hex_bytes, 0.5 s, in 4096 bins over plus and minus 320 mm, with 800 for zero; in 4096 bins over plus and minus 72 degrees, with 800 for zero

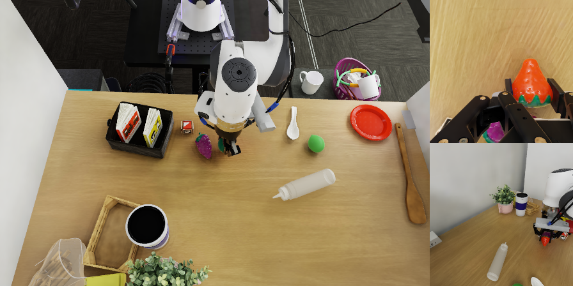R 70 792 385, 0 100 3, 34 3 -94, 44. Camera 828, 4 90 44, 100 -5 0

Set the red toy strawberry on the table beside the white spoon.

ACF7DB7BE7F57F33ABF4D
